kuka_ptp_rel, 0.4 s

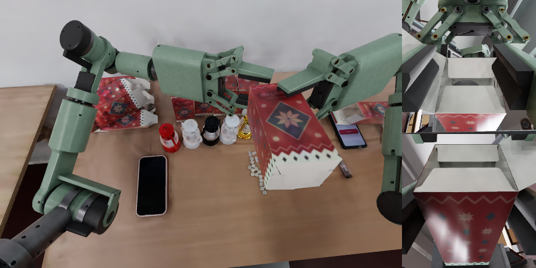R joints 136 -103 -62 -78 84 117 46, 346 -16 327, -38 92 0, -27 -12 -96, 56. L joints 42 99 -92 -68 -104 90 -36, 394 -2 307, -42 -89 17, 26 7 96, 45. Camera 201 106 551, 43 -2 -90, -3 -100 0

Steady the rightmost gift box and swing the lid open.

R: PTP_REL {A1 -3.14, A2 0.23, A3 -2.44, A4 -1.52, A5 4.44, A6 -4.45, A7 10.47}
R: GRIP(45.9)
L: PTP_REL {A1 4.41, A2 -0.14, A3 2.76, A4 -0.82, A5 -5.14, A6 -3.78, A7 -5.77}
L: GRIP(45.7)
